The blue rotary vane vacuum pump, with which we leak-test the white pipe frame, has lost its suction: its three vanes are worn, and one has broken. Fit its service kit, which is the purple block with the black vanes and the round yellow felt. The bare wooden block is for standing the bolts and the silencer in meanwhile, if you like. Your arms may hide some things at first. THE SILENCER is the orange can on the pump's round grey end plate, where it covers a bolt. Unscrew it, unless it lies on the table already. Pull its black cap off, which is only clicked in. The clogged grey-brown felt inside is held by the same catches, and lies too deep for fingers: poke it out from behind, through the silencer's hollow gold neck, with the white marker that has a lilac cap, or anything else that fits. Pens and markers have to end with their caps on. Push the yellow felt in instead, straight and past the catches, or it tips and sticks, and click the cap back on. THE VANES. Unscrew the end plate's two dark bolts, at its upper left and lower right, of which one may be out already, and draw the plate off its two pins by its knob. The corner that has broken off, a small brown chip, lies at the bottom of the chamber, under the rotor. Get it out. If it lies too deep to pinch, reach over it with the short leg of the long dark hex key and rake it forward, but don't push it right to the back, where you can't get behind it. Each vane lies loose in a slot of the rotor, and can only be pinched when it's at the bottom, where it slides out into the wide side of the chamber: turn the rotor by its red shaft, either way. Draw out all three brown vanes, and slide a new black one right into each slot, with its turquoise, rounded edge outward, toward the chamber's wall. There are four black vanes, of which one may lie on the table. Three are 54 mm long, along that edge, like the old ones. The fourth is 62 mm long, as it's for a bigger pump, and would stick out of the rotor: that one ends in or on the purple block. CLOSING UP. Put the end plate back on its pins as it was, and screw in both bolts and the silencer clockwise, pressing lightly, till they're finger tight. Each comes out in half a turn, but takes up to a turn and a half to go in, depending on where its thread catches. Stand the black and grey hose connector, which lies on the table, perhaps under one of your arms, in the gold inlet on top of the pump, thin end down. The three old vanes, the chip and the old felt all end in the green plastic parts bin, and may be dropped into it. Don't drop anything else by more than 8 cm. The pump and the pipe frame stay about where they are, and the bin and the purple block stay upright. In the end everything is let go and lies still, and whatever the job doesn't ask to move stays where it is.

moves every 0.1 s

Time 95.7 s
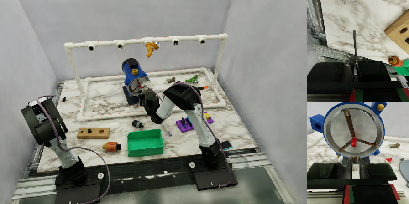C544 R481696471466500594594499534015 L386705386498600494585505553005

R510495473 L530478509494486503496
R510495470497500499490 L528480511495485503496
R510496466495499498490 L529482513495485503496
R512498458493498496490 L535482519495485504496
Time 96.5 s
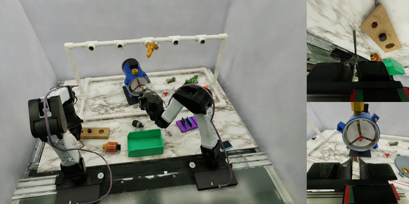C544 R482689455460504591592501540015 L406700396495599485575513565005

R512515457487497489490 L529489517498491502496
R512515458487497489490 L529490517499491501496
R515522456485497487490 L531491517499491500496
R518527448483496485490 L538492522500492500496
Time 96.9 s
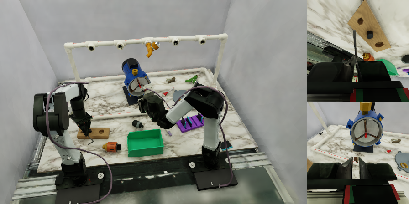C544 R481685446455510589589502545015 L413700401494598484571516568005

R516525456486497486490 L531493517500494499496
R518524457487497486490 L531494518501494498496
R520528456486498485490 L532495519502494498496
R522529449484497483490 L539497526503495498496
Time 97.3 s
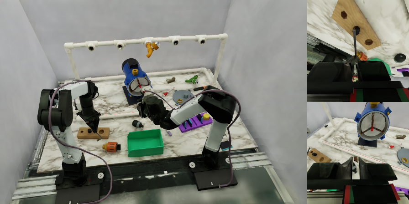C544 R481684432449522583586502551015 L425701407494598484570516570005

R520525457487498485490 L533496521503497498496
R523525458487498485490 L532498523505497497496
R523526458487498484490 L532499525507497497496
R523523452487497483490 L538501531508498497496
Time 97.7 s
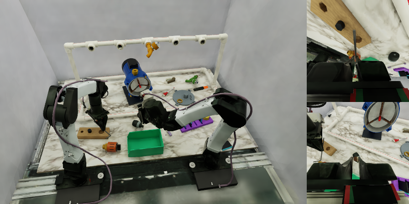C544 R482685422447532578583503556015 L432702410494599485569515570005

R520517461490498486490 L533500526507499497496
R520513463490499487490 L533502527508500496496
R521513462490499487490 L533504528509500495496
R521513456489498486490 L538506533510502494496
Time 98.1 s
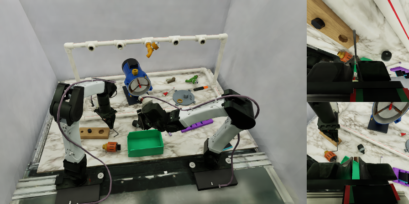C544 R482685410444543571579503561015 L441706416495599490571511570005

R520512464492498487490 L533503528509502495496
R521521473494500488490 L527508525508501495496
R523530481495502488490 L519510521508500495496
R522534482496501489490 L517513519507500496496
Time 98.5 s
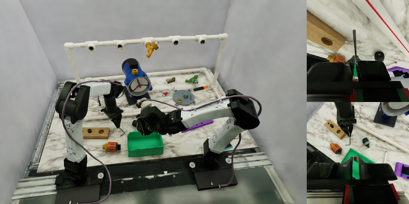C544 R482685399442550564576506565015 L450711422497600497574504568005

R521534485497501489490 L514513515505501496496
R521531491499502489490 L510513508503500497496
R522529495500502489490 L506513504
R522527497500502489490 L505511502
